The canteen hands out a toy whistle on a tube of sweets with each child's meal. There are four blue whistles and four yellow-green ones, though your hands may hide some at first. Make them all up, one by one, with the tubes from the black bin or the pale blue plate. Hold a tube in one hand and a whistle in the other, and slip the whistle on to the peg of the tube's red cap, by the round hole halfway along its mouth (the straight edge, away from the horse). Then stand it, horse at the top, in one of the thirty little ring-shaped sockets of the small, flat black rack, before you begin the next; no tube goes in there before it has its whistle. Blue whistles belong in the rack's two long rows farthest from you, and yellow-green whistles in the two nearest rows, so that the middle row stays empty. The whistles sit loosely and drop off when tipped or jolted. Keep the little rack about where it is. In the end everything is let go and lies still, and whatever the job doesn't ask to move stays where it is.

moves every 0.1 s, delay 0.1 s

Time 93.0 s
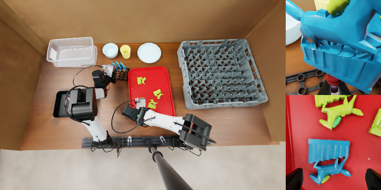C573 R499712289501595530600498504067 L455706367540539583591498458010

R491492505504502502500 L494501509
R492491505504502502500 L495500509
R493491505504502502500 L495500509
R493491505504501502500 L495500509
R493491505504501502500 L495501506
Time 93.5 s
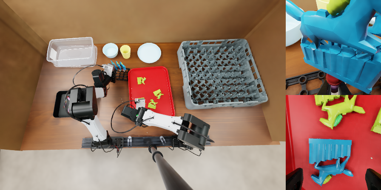C573 R499712288502595530600497502067 L455707368539538583591498458010

R494492504504501501500 L497501503
R496494504503501501500 L498500502
R498496503
R500499501
hold
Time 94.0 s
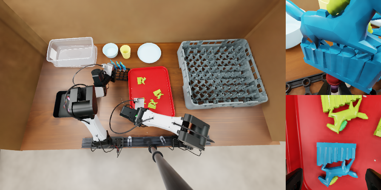C573 R497710290501594533600499501067 L454707369539538584591499458010

hold
hold
L499505504501500503500
L498508508502501505500
L498507506502501505500
L499504505502501503500
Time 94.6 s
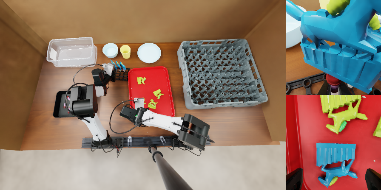C573 R497710290501594534600499501067 L454709370539539583590501457010

L499501505503500502500
L499501505
L499503503
L500502502
L500503502
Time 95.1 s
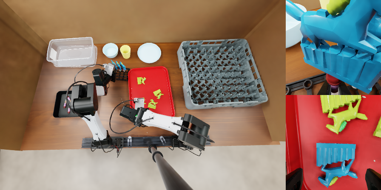C573 R497710290501594534600499501067 L453711371539538584590503457010

L500504501
L500505501
L500506500
L500506501
L499504501500500500500
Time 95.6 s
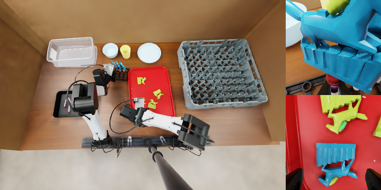C573 R497710290501594534600499501067 L453712372539538584590503457010

L499502502500500499500
L499503501499500498500
L499504500
L500503499
L500503498
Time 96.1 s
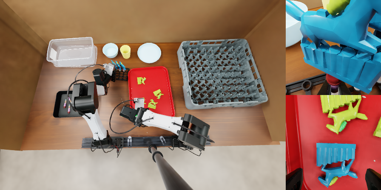C573 R497710290501594534600499501067 L453713373539538584590504457010

L500503498
L501503498
L501503498
L501503498
L501503498
L501503498
L501503498
L501503498
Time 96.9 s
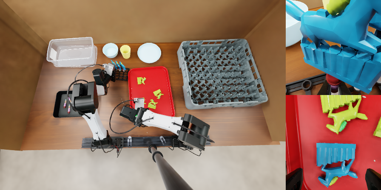C573 R497710290501594534600499501067 L453713373539538584590502457010

L501503498
L501503498
L501503498
L501503498499500499514
L501503498499500499514
L501501499500500500509
L500495500
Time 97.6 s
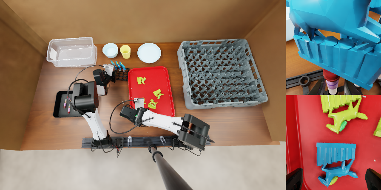C573 R497710290501594533600499501067 L453715372539539583590501457023

L500494501
L500494501
L497493494
L494492487
L488487478
L483478474503500500500
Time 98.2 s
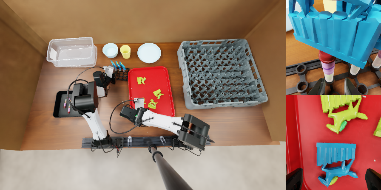C573 R497710290501594533600499501067 L452717369539541582591499458023

L481474473498496500505
L483472475494493499505
L484472478490490499500
L481474480488487498500
L477477481487484498500
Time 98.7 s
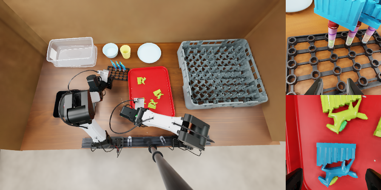C573 R497710290501594533600499501067 L446712355536551578593490464027

L475478480487483498500
L474478479486482498500
L473477480486482499500
L472474483488481499500
L470470487489481500500
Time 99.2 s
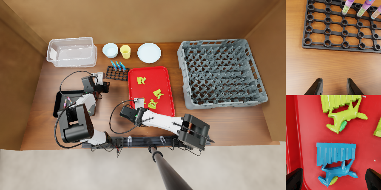C573 R497710290501594533600499501067 L441710343527570566596477485027

L468468487489481500500
L468469486489482500500
L468470485489482501500
L469471484489483501500
L469473484489483501500
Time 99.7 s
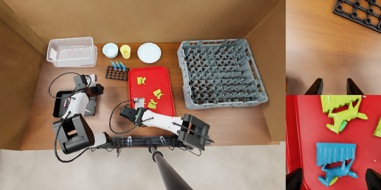C573 R497710290501594533600499501067 L431705330518586547595472515027

L469474483489483501500
L469475482488484501500
L469477482487484501500
L470480482487484502500
L471486481485485501500
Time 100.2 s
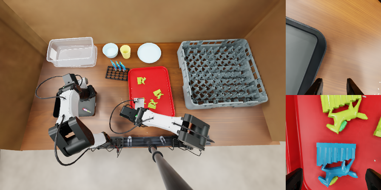C573 R497710290501594533600499501067 L424699319515594530588473538027

L472492479483485500500
L471494480482485500500
L472496481482486500500
L473497481482486500500
L474500482482486500500
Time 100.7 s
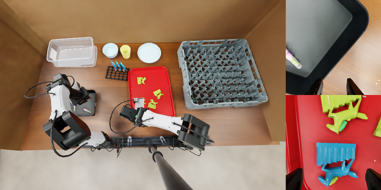C573 R497710290501594533600499501067 L416697309518598508577481560027

L475501482481486500500
L475508481482488500500
L476512482484489500500
L480511484487492501500
L484511490492496503500
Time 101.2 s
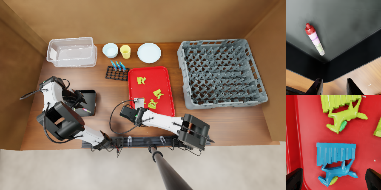C573 R497710290501594533600499501067 L409701300526596486564494577027

L487510495496499504500
L489511496498500504500
L492513494497500502500
L494513492496500501500
L495512492496501501500
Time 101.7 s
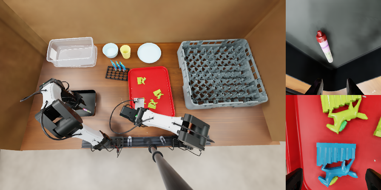C573 R497710290501594533600499501067 L406704299525595484562497579027

L495511492497501502500
L495511492497501502500
L495510493497501502500
L495507494497502501500
L496505494497502501500
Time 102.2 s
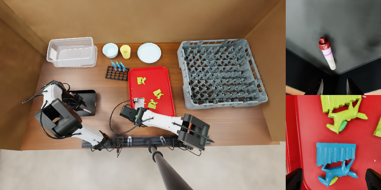C573 R497710290501594533600499501067 L406708298525595483561498579027

L496503494497502501500
L496503495497502502500
L496503495497502502500
L496503495497502501500
L497502496
L498501497
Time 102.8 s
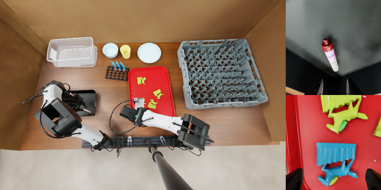C573 R497710290501594533600499501067 L405709297525595481561500579027

L498500499
hold
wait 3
L500502500501494500500
L501505500501488500500
R501507507500501500500 L503509498500484500500
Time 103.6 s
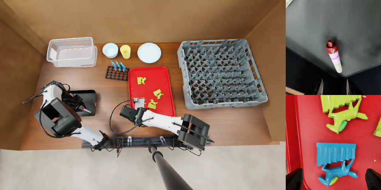C573 R497710290501594533600499501067 L404710296524595481561501579027

R502512512500502500500 L506510498500483500500
R503517515 L507509499500484499500
R507518512499502497500 L507504501501487498500
R509521506498502495500 L505503502501491498500
R508522502498501495500 L505504503501494498500
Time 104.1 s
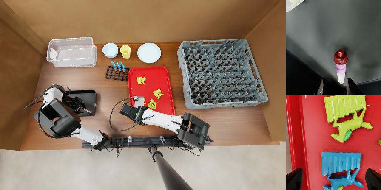C573 R495711293498594535600502500067 L404714294525595483549503587027

R508521502498501496500 L505505503501495498500
R509520501498501496500 L506505502501496498500
R510520501498501496500 L506505501501496498500
R512521500497501495500 L506504501501496498500
R513522500497501494500 L506504502501496498500
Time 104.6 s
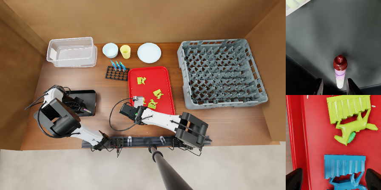C573 R494712293497593535600503500067 L404716295524596484548503588027

R513523500497501494500 L506504502501497498500
R512525500498501495500 L506507502500497497500
R512526500498501495500 L506509501500497497500
R514527499497501494500 L506509501500497497500
R514526499497501494500 L506508501501497498500
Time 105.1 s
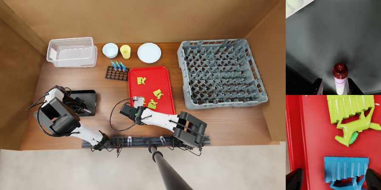C573 R494714293497593535600504500067 L404718295524596484547503588027

R513523499497501495500 L505505502501497498500
R513520500498501495500 L506503501501497498500
R513519500498501495500 L506501501501497498500
R513518500498501495500 L506501501501497498500
R513518500498501494473 L505501502501497498479
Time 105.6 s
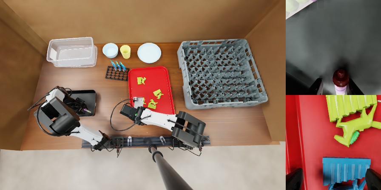C573 R494716293497594535600503500067 L404720295524596484547503588027

R513518500498501494473 L505500502501497498479
R511514500498501495486 L504500500500497498491
R509511499498501497500 L503500500
R508511499498501497500 L503500500
R508511499498501497500 L503500500
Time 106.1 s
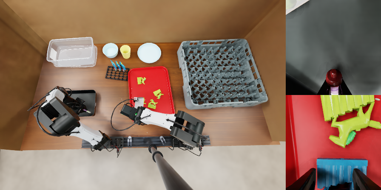C573 R495718293499594535600501499040 L404720295526596485545502589010

R508511499498501497500 L503500500500500499504
R508511499498501497500 L502500500
R508511499498501497500 L502501501
R508511499498501497500
R508511499498501497500
R508511499498501497500
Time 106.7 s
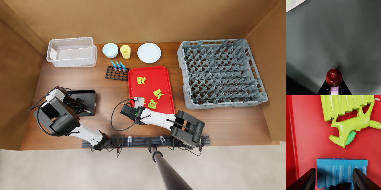C573 R495718293499594535600501499040 L405720295526595486544501590010

R508511499498501497500
R508511499498501497500
R508511499498501497500
R508511499498501497500
R508511499498501497500
R508511499498501497500
R508511499498501497500
R506499499498501497500
R504487499498501497500
R503479496498500498500
R496472494500499501500
R490473494502498505538
R486473495503498507538
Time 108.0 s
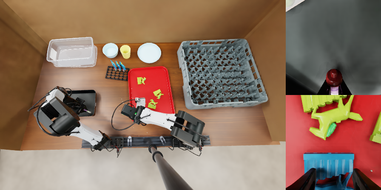C573 R501717291508595531600492499050 L405720295526595486544501590010

R486475493503498507518
R488479494502498506500
R489481497502499506500
R489482498502500506500
R490483498502500506500
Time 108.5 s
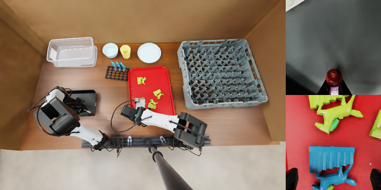C573 R500714290506595531600494501077 L405720295526595486544501590010

R490483498502500506500
R491485499502500505500
R493491500501501504500
R495495501
R497498501
